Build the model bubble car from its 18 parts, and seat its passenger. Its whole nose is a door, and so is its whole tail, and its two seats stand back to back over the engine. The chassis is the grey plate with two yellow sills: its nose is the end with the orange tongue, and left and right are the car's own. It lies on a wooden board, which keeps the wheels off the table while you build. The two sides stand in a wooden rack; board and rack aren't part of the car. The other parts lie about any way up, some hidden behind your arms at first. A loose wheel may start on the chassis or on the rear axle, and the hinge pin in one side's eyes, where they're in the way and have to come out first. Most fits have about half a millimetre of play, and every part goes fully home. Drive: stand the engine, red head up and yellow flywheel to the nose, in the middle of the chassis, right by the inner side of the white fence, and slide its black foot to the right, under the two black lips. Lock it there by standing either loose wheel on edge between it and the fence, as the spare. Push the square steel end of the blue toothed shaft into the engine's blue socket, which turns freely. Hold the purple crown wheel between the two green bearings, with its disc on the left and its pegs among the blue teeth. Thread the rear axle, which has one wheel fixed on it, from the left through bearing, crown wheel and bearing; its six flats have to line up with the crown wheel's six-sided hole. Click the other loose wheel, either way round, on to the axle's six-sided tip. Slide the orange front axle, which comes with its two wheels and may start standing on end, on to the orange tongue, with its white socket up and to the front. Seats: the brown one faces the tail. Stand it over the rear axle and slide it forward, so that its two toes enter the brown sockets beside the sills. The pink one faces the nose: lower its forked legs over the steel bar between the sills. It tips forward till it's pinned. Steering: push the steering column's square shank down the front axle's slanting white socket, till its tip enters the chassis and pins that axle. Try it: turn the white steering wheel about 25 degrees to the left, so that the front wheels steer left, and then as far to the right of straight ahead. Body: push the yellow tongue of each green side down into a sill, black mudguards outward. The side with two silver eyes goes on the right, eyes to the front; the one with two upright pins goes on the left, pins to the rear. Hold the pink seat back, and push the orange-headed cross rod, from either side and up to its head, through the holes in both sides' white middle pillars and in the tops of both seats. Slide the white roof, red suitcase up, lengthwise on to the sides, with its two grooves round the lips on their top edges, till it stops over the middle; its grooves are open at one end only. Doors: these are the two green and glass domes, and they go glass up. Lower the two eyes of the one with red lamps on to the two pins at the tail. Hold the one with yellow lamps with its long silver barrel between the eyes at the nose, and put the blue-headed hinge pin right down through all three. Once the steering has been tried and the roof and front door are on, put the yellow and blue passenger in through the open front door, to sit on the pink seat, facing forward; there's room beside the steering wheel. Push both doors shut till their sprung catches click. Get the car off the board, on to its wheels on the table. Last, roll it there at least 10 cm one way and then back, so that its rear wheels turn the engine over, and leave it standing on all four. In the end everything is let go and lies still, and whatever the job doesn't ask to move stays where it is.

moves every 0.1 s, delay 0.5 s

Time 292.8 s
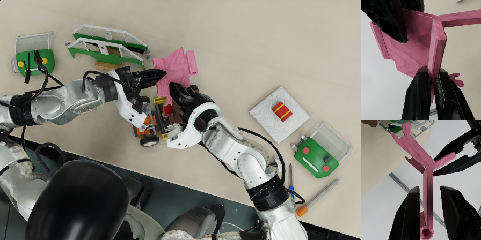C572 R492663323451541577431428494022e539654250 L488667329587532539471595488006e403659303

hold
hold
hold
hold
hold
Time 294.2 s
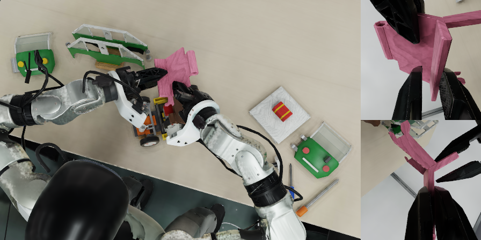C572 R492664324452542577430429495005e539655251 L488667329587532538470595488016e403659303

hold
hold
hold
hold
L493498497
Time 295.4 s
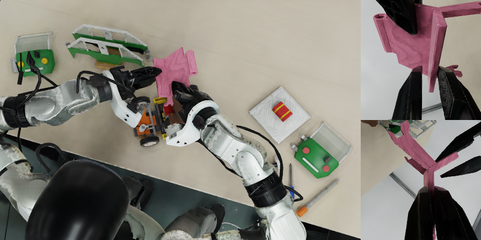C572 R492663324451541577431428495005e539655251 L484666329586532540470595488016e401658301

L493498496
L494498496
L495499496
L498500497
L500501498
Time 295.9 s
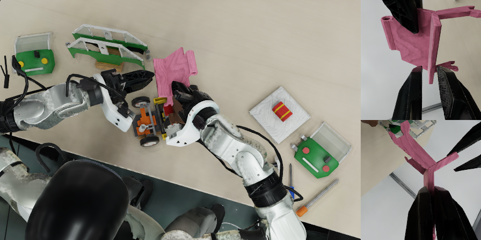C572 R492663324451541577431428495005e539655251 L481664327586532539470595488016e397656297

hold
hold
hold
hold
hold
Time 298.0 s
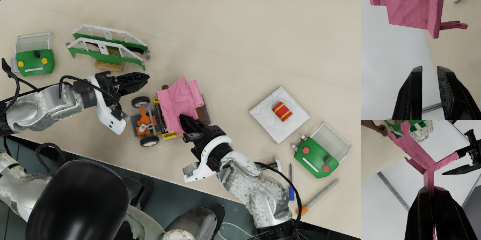C572 R496662305443539573425439474005e537647230 L479663325587532539470595488016e395655294

R491520508502505495496
R493522511500509494496
R490527512498510494496
R491528512498512494496
R492530513497512494496e503536528
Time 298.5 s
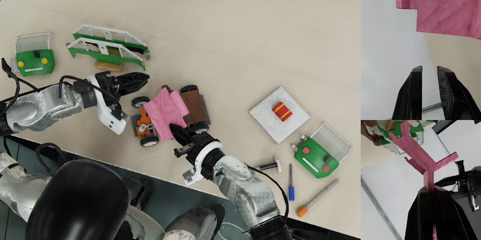C572 R490671305436534569425453453005e538649232 L479663325587532539470595488016e395655294

R492531513497511494496e499539530
R493530515499510494496
R495530515501509493496
R498523510500506496496
R499521507501503496496
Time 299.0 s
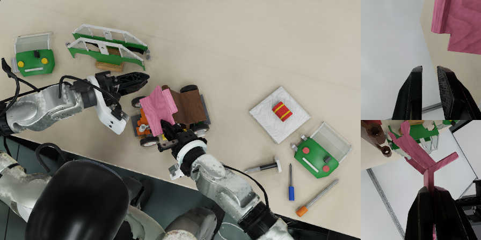C572 R485681310448539576416458464005e540658240 L479663325587532539470595488016e395655294

R498520506502502497496
R495521505
R496517504
R497511502
R497509500
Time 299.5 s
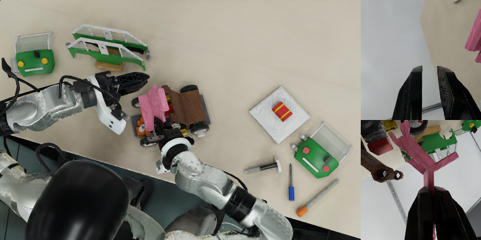C572 R481692315460543581411462475005e538673251 L479663325587532539470595488016e395655294

R497509499502499499496
R496510499
R496509499
R496508499
R496508498
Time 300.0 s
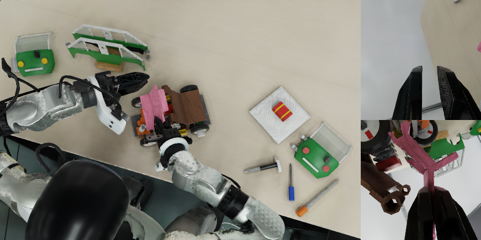C572 R481699318462543582409464477005e536678252 L479663325587532539470595488016e395655294

R496505498
R496503498
R495501498
R495501498
R495500497
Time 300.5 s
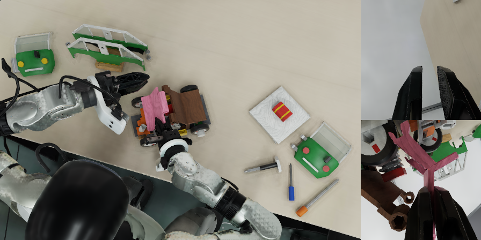C572 R481703318463542583409465477005e535681251 L479663325587532539470595488016e395655294

R496500497
R496500498
R498500499
hold
hold
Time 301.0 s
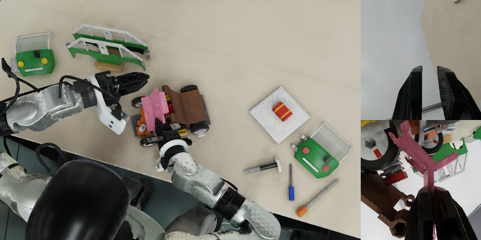C572 R481704318463542583409465477005e535681251 L479663325587532539470595488016e395655294

hold
R501499499
R503499498501499500496
R503499498
R502499500
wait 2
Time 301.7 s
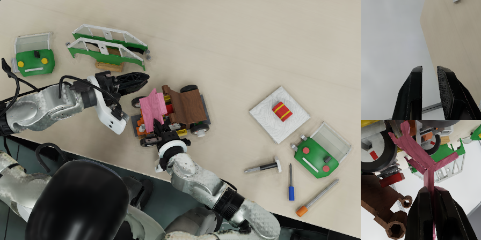C572 R480704318462542583409465476005e535682251 L479663325587532539470595488016e395655294

hold
R501502501
R502505501
R502506502
R501508501
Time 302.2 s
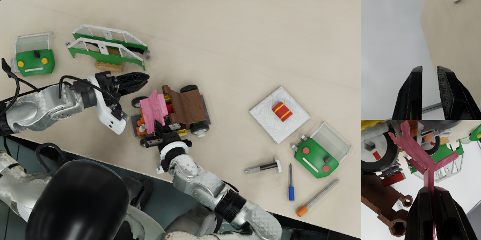C572 R481704317461541582410465474005e535681250 L479663325587532539470595488016e395655294

R500509501
R500508501
R500505500
R500503500
hold
hold
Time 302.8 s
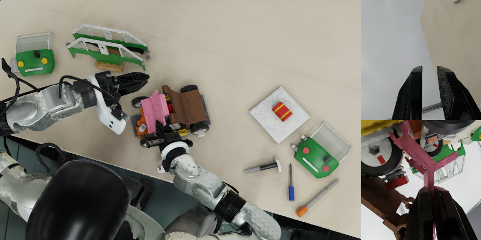C572 R481706317461541583410466475005e535682250 L479663325587532539470595488016e395655294

hold
hold
hold
hold
R500502497499501499496
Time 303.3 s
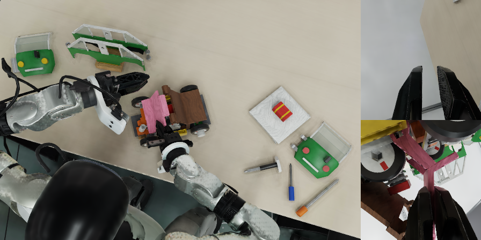C572 R481707318461540583410465475005e535683250 L479663325587532539470595488016e395655294

R499504495
R498504496497501499496
R498503499495500498496
R498503501492500498496
R498504501491500499496
R498503500494500500496
R499502499497500500496
R500502499
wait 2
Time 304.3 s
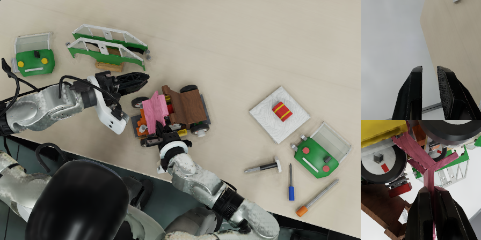C572 R481708318464545581408467478005e534682251 L479663325587532539470595488016e395655294

hold
hold
R500503499
R500505499
R500507500
R501508500499500500496
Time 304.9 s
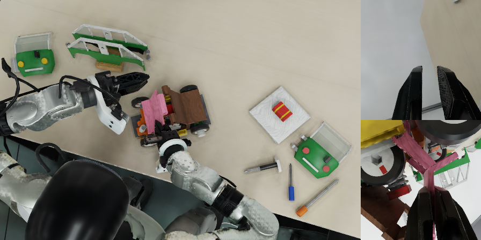C572 R481708318464548580408466478005e534682253 L479663325587532539470595488016e395655294

R502508500
R502507500
R502506500
R501505499
R501504499
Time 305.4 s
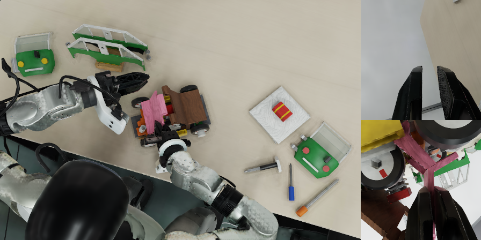C572 R480710318463549579409465479005e534682253 L479663325587532539470595488016e395655294

R501504499
R501504499
R501504499
R501504499
R501503499
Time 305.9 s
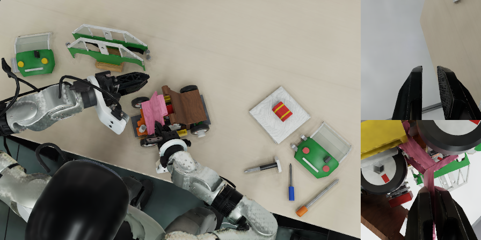C572 R480711318463548579409465478005e534683253 L479663325587532539470595488016e395655294

R501502499
R500502499
R500502499
R500502499
R501502499
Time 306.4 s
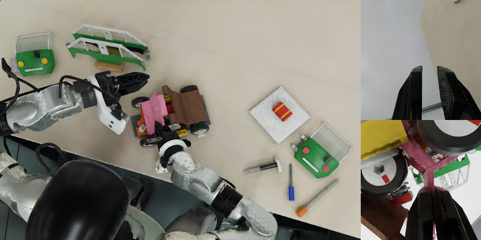C572 R480711318463548580409465478005e534683253 L479663325587532539470595488016e395655294

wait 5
R500502499499500499514
R500502499499500499507
R501498501
R499492503
R499493503
R499493503
R499494503
R499496502
